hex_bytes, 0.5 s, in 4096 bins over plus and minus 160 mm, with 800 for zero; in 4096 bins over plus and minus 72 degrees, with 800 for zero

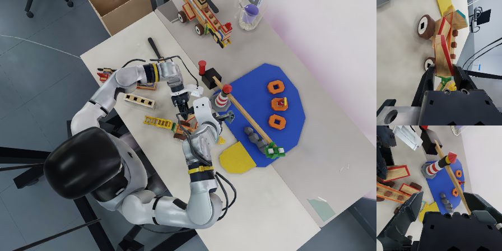R 100 694 158, 39 75 53, 83 -54 16, 81. L -6 811 191, 28 59 -75, -10 -77 -64, 32. Camera 900, 0 98 19, 100 0 0

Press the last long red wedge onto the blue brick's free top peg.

87D48489C8ED8936F40008568188287B18857FEFFF
